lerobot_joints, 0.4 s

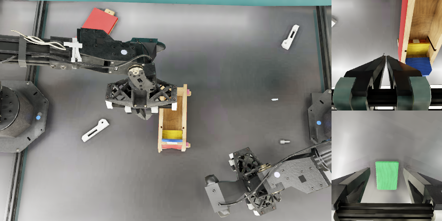R joints 29 8 34 0 47 6, -155 -180 22, -1 1 -100, 92 39 0, 51. L joints 6 8 11 -14 72 -80, -9 77 133, -22 -1 -98, 0 -100 1, 0. Camera -173 14 812, 25 2 -97, 3 -100 -1
{"right_j1.pos": 28.9, "right_j2.pos": 8.1, "right_j3.pos": 34.4, "right_j4.pos": -0.1, "right_j5.pos": 46.8, "right_j6.pos": 6.3, "right_grip.pos": 85, "left_j1.pos": 5.5, "left_j2.pos": 8.0, "left_j3.pos": 11.1, "left_j4.pos": -13.6, "left_j5.pos": 71.7, "left_j6.pos": -79.7, "left_grip.pos": 0}

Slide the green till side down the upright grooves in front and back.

{"right_j1.pos": 28.9, "right_j2.pos": 9.5, "right_j3.pos": 34.8, "right_j4.pos": -0.1, "right_j5.pos": 45.6, "right_j6.pos": 6.1, "right_grip.pos": 87, "left_j1.pos": 5.5, "left_j2.pos": 8.0, "left_j3.pos": 11.1, "left_j4.pos": -13.6, "left_j5.pos": 71.7, "left_j6.pos": -79.7, "left_grip.pos": 0}
